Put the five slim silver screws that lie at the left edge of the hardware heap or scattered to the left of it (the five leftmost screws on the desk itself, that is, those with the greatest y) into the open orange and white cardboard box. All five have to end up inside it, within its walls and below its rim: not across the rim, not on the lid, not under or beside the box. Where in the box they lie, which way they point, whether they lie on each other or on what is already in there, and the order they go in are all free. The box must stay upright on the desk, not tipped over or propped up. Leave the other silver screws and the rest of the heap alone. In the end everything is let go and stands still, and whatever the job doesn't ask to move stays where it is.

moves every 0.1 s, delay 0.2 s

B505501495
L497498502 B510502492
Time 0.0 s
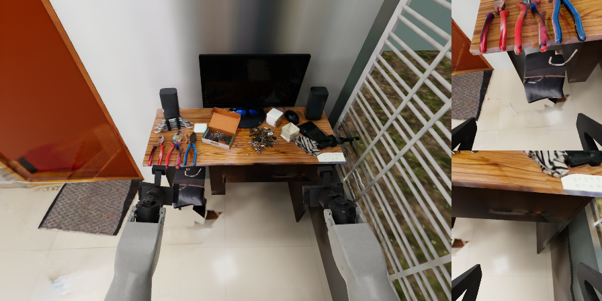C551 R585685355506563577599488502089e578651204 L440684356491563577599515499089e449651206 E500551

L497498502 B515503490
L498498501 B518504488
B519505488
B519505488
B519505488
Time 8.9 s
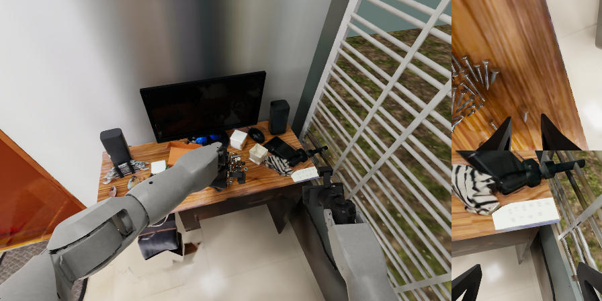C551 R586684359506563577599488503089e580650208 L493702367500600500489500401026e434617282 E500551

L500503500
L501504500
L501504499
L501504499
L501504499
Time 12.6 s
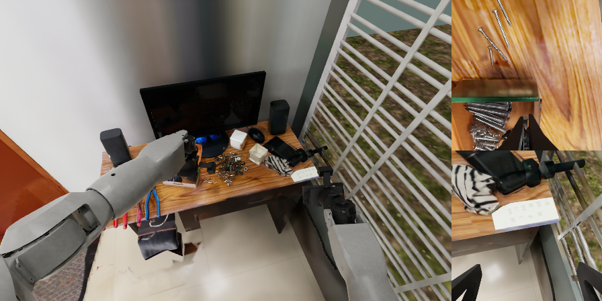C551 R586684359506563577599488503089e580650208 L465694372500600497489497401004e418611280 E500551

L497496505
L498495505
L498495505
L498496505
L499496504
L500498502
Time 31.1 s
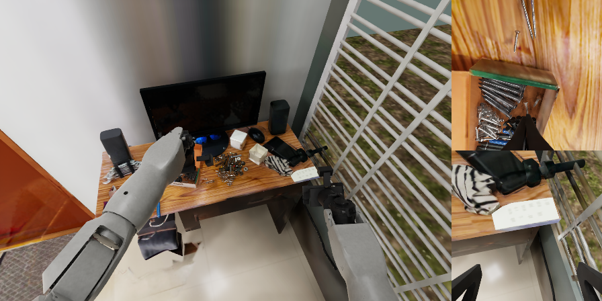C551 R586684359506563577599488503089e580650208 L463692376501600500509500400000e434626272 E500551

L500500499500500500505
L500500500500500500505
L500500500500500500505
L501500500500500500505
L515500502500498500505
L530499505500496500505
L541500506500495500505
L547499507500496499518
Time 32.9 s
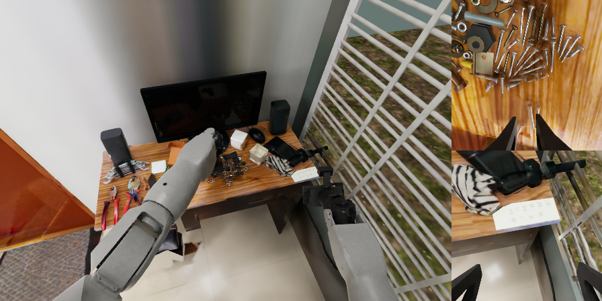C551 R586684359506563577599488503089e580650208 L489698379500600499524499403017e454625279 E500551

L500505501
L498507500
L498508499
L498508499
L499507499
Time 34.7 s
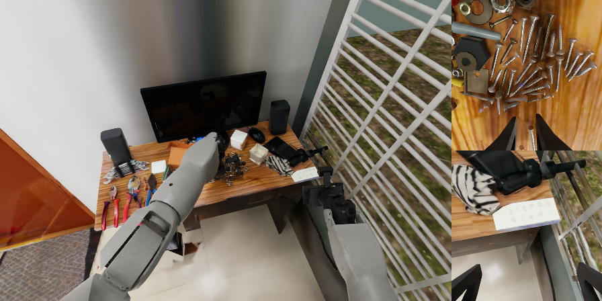C551 R587684359506563577599488503089e580650208 L490703380500600500524500403017e457625279 E500551

L492502497
L493501497
L492501498
L490500498
L492500498
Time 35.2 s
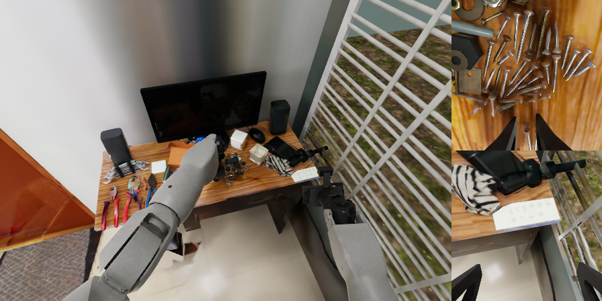C551 R587684359506563577599488503089e580650208 L490704379501600500525500403017e457626279 E500551

L494501498
L497501499
hold
hold
L498501499500500501500
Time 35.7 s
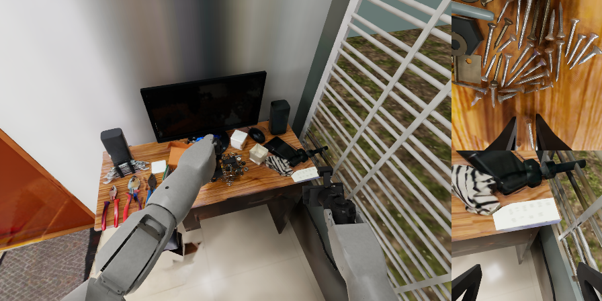C551 R586684359506563577599488503089e580650208 L488704379501600500525500403017e455626278 E500551

L498501500
L499502500
L499503500
L500503500
L500504499
L500500500
L500500500
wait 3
L500501501
L499502500500500500488
L499502500500500500488
L500501499500500500495
L501501498
L501501498
L501501498
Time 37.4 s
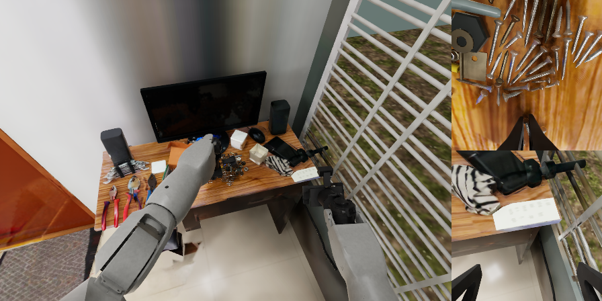C551 R586684359506563577599488503089e580650208 L487704380500600501525501403005e454626278 E500551

L495479497499502500506
L490457496499504500500
L475459502502505500500
L461474505503505500500
L460486501502505501500
L474492498
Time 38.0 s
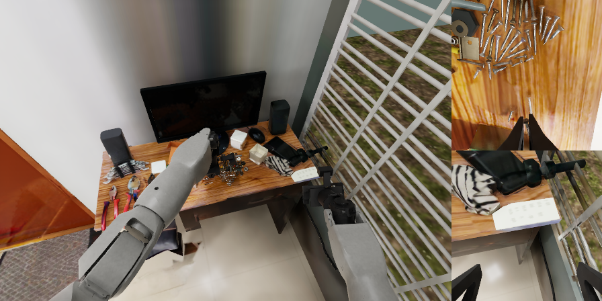C551 R586684359506563577599488503089e580650208 L483693377501600499518499402005e447626276 E500551

L482499497500503500500
L486501497500503499500
L487501498501503499500
L488500499e485496499
L486500501501502500500e485495500
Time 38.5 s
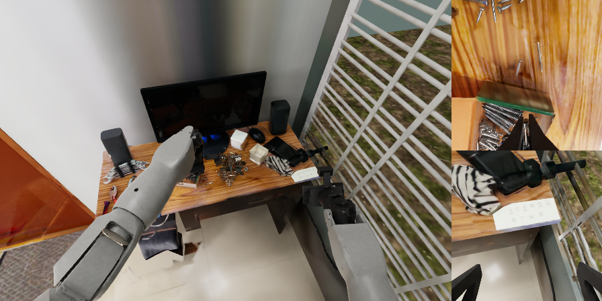C551 R587684359506563577599488503089e580650208 L471692376500600499513499401005e437625274 E500551

L486498502
L490497504
L493497503501501500500
L494498502
L493498502501502500500
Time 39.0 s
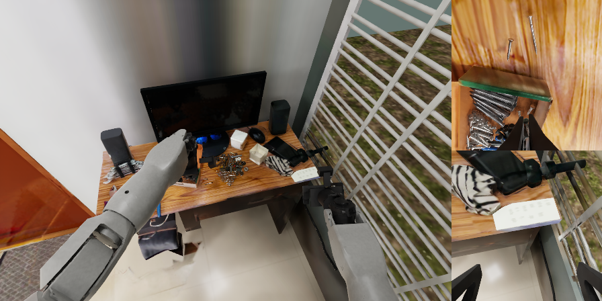C551 R586684359506563577599488503089e580650208 L465694374500600498511498401005e432625273 E500551

L495498502
L498497503
L501496503
L501496503
L501498502
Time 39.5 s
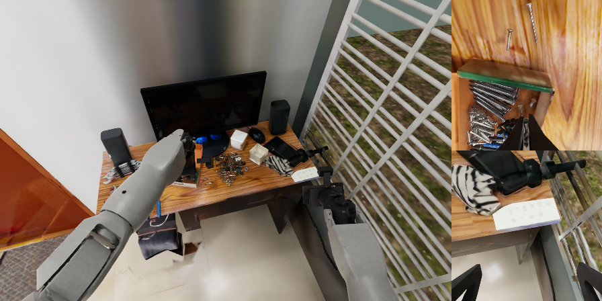C551 R586684359506563577599488503089e580650208 L463694374500600499509499400005e431625273 E500551

hold
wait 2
L499508501
L499517502
L500518501
L503513499
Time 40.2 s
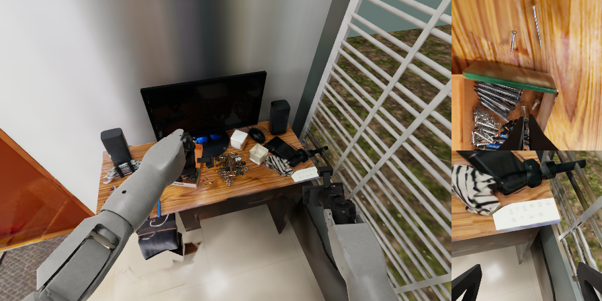C551 R586684359506563577599488503089e580650208 L463694375500600500508500400005e431625273 E500551

L506506500499500500514
L504502500500500500505
L502501500
hold
hold
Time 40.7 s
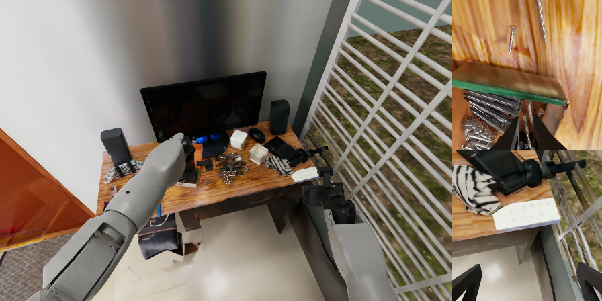C551 R586684359506563577599488503089e580650208 L462699375500600499509499400011e433625273 E500551

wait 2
L510489499500496500500
L521478498500491500500
L533481497500490500510
L536490498500492499510
L529496498500495499506
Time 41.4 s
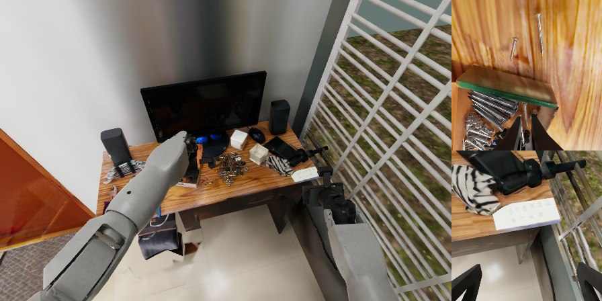C551 R586684359506563577599488503089e580650208 L467695375499600500518500402011e434625273 E500551

L522503498500495500500
L517507498500495500500
L515509498500495500500
L512509498500496500500
L510507497
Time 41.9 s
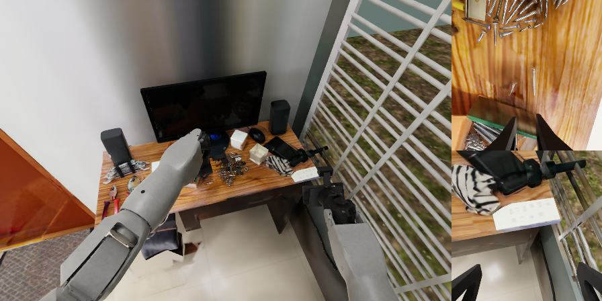C551 R586684359506563577599488503089e580650208 L479694375500600500529500404018e441627274 E500551

L505507498
L500508500
L499509499
L500509499
L502508499
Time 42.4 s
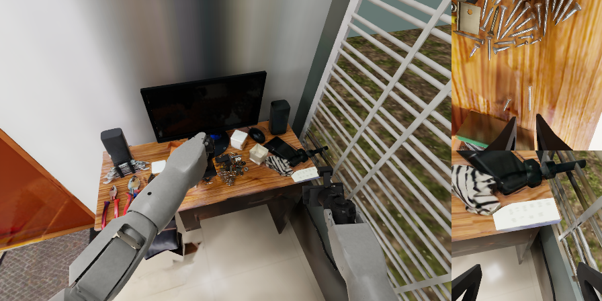C551 R586684359506563577599488503089e580650208 L481697374500600501530501405018e444628274 E500551

L502505499e510504497
L501502499e509504497
L503503497
L503503496
L501502498
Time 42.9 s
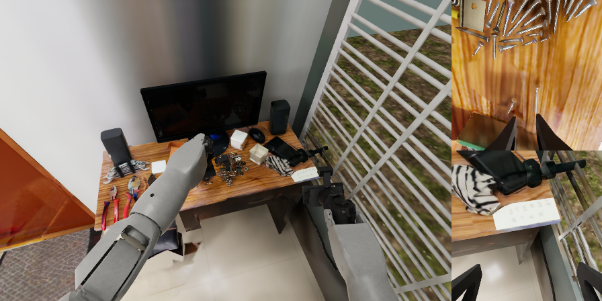C551 R586684359506563577599488503089e580650208 L480699375500600502531502405018e446629273 E500551

hold
hold
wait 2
L503501498499499500500
L504502496
L506503496
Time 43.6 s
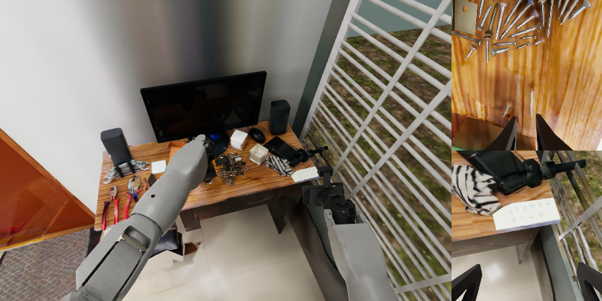C551 R586684359506563577599488503089e580650208 L481700374500600501531501405018e447629273 E500551

L504502497
L502505498
L500507499
L500504500e509503497
L500505500e510504497
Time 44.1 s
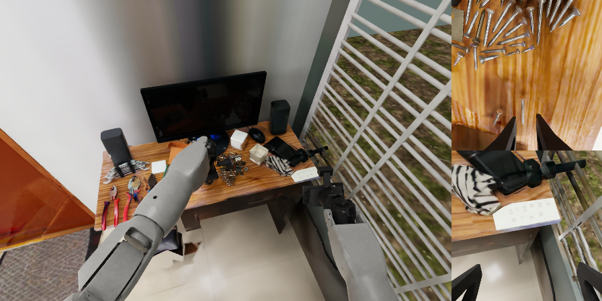C551 R586684359506563577599488503089e580650208 L483701373500600499531499405018e448630272 E500551

L502508498
L503506498
L501504499
L499503500
L500503500
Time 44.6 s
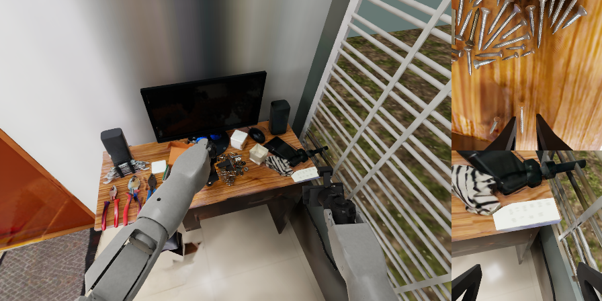C551 R586684359506563577599488503089e580650208 L483703373500600499531499405018e451631271 E500551

L500503500
L500504500
L500504500e508502498
L500500500
L500500500
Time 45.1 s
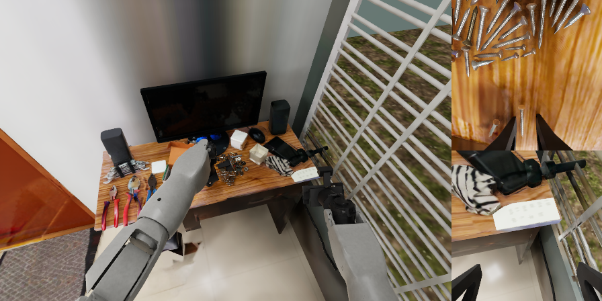C551 R586684359506563577599488503089e580650208 L483704373500600499532499405018e452631271 E500551

hold
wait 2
L499501500
L499501500500500500488
L500501500500500500488
L500501500500500500495
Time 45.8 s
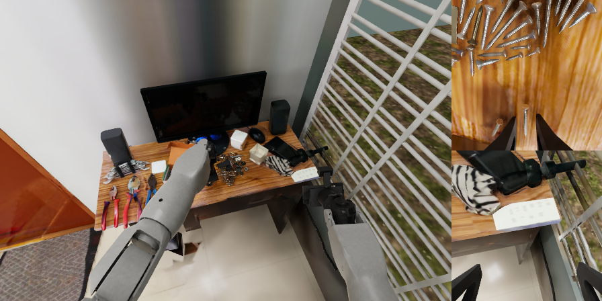C551 R586684359506563577599488503089e580650208 L482704374500600500531500405014e453631271 E500551

hold
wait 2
L496480500
L494459500
L480462506
L465477511
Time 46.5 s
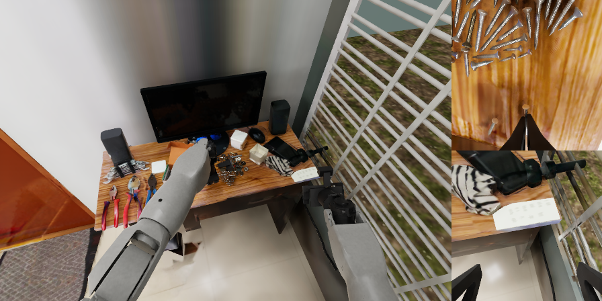C551 R587684359506563577599488503089e580650208 L484702372501600497531497405002e452631271 E500551

L462489508
L477494504
L485498502
L488498502
L487498502
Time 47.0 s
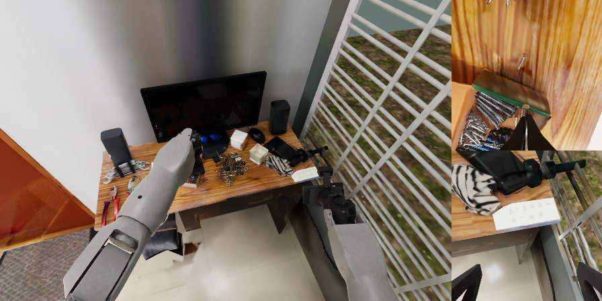C551 R586684359506563577599488503089e580650208 L470693375499600500532500405002e442629271 E500551

L487498502
L486499502
L489499502
L492499501
L492498502
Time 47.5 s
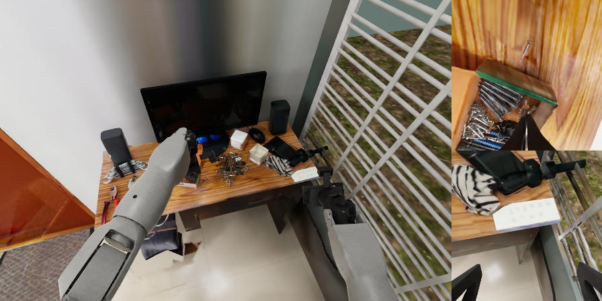C551 R586684359506563577599488503089e580650208 L466692375500600499531500405002e440629271 E500551

L491498502
L492499502
L495498501e492496502
L498498501e493497502
L496497502
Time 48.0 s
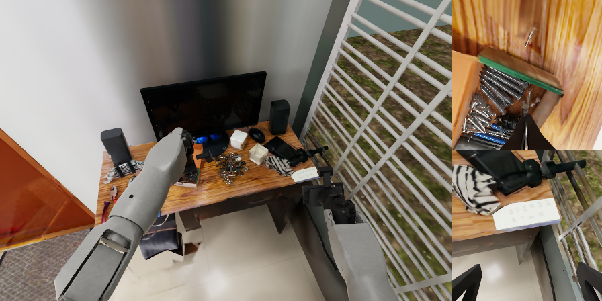C551 R586684359506563577599488503089e580650208 L463693375501600499531499405002e439628271 E500551

L498497503
L499497503
L499496503
L499497502
L499499501
hold
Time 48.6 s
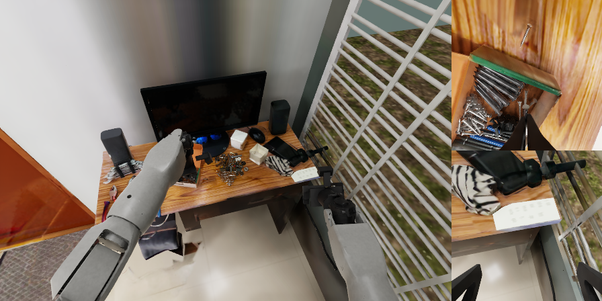C551 R586684359506563577599488503089e580650208 L462694375501600498531498405002e437628271 E500551

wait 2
L501508500
L501517500
L501518499
L504514498
L505507499500500499507
